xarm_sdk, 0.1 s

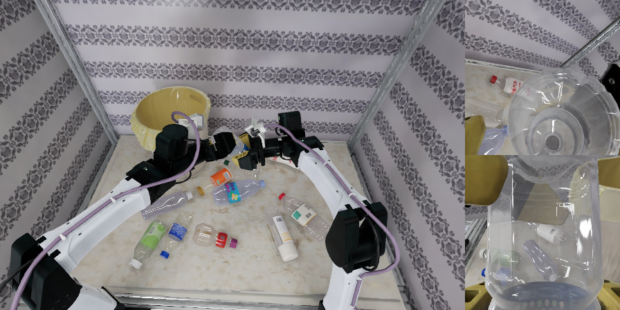R 410 -26 303, 1 97 -23, 99 -4 -12, 60. L 412 18 347, 73 -63 -26, -36 -68 64, 92. Camera -65 -26 848, 65 1 -76, 3 -100 1
right.set_servo_cartesian([410.1, -25.6, 303.5, -152.9, -74.8, 61.5])
right.set_gripper_position(546)
left.set_servo_cartesian([411.9, 17.9, 346.8, 112.3, -46.3, 33.0])
left.set_gripper_position(838)

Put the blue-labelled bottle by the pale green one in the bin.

right.set_servo_cartesian([410.1, -25.6, 303.4, -152.9, -74.8, 61.5])
right.set_gripper_position(172)
left.set_servo_cartesian([426.3, 9.8, 356.4, 112.4, -47.7, 32.8])
left.set_gripper_position(847)
